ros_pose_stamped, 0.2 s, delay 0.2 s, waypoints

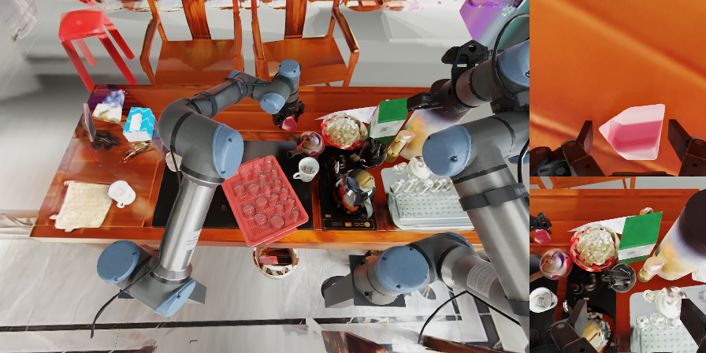R 374 -439 1175, 49 0 -87, 2 -100 0, 87. L 652 -100 764, 2 -4 -100, 47 -88 5, 75. Camera -148 -35 1745, 48 3 -88, 3 -100 -2
right_pose: {position: {x: 0.3736, y: -0.4393, z: 1.1749}, orientation: {x: -0.968, y: -0.009, z: -0.251, w: 0.000}}
right_gripper: {position: 0.0870}
left_pose: {position: {x: 0.6517, y: -0.0998, z: 0.7638}, orientation: {x: 0.970, y: 0.241, z: 0.005, w: 0.024}}
left_gripper: {position: 0.0748}

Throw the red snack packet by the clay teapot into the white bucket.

left_pose: {position: {x: 0.6512, y: -0.1001, z: 0.7625}, orientation: {x: 0.970, y: 0.242, z: 0.005, w: 0.024}}
left_gripper: {position: 0.0621}
